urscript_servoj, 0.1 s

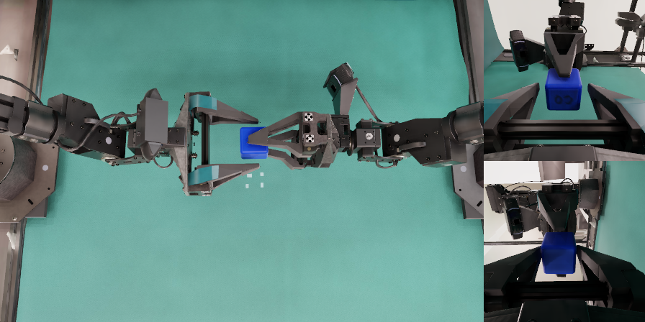R joints -3 9 51 -3 -60 93, 3 -1 178, -1 100 0, -1 0 -100, 39. L joints 0 6 51 -1 -57 0, 4 6 180, 2 -100 -1, -100 -2 1, 62. Camera -164 14 792, 22 1 -97, 1 -100 -1
servoj([-0.0524, 0.1556, 0.8887, -0.0519, -1.0468, 1.6167]) # right
rq_move(97) # right
servoj([-0.0070, 0.1002, 0.8970, -0.0214, -0.9931, 0.0073]) # left
rq_move(4) # left

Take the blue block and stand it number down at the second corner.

servoj([-0.0528, 0.1319, 0.9159, -0.0452, -1.0434, 1.6145]) # right
rq_move(255) # right
servoj([-0.0061, 0.0811, 0.9228, -0.0203, -0.9983, 0.0066]) # left
rq_move(0) # left
